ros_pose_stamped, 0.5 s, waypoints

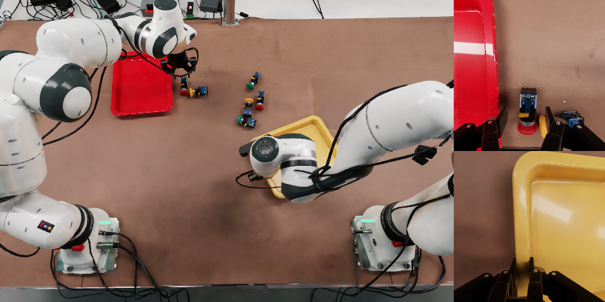R 181 -120 47, 10 -15 -98, 39 -90 18, 20. L 612 217 74, 0 0 -100, 9 -100 0, 56. Camera -93 27 1032, 35 0 -94, -1 -100 -1
right_pose: {position: {x: 0.1808, y: -0.1198, z: 0.0474}, orientation: {x: 0.975, y: 0.204, z: 0.034, w: 0.084}}
right_gripper: {position: 0.0200}
left_pose: {position: {x: 0.6119, y: 0.2174, z: 0.0741}, orientation: {x: -0.999, y: -0.043, z: 0.001, w: 0.001}}
left_gripper: {position: 0.0561}

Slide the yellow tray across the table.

right_pose: {position: {x: 0.1780, y: 0.0410, z: 0.0386}, orientation: {x: 0.996, y: 0.008, z: -0.001, w: 0.087}}
right_gripper: {position: 0.0001}
left_pose: {position: {x: 0.6119, y: 0.2176, z: 0.0742}, orientation: {x: -0.999, y: -0.043, z: 0.001, w: 0.000}}
left_gripper: {position: 0.0562}
